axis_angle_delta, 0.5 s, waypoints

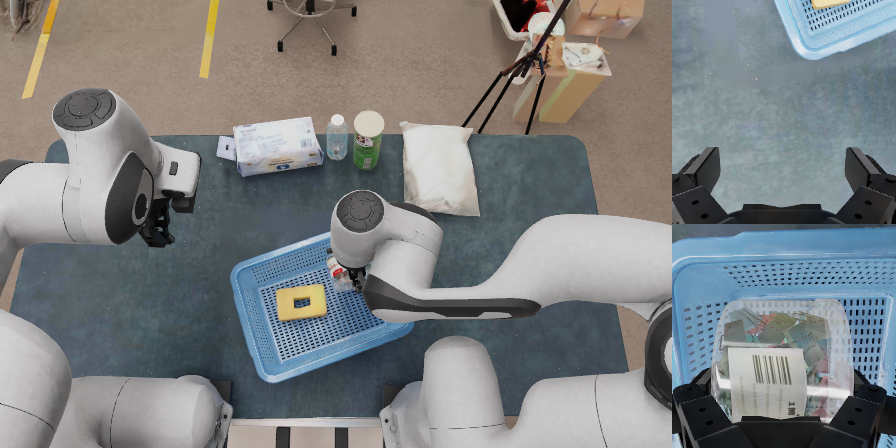R 297 -84 132, 1 0 -100, -94 -34 -1, 72. L 330 240 322, -2 0 -100, -100 3 2, 85. Camera 34 -44 1120, 34 -1 -94, 2 -100 2

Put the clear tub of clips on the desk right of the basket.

right position: 0.8 -5.7 6.4; rotation: 0.15 0.96 0.24 0.6; gripper: 3.2
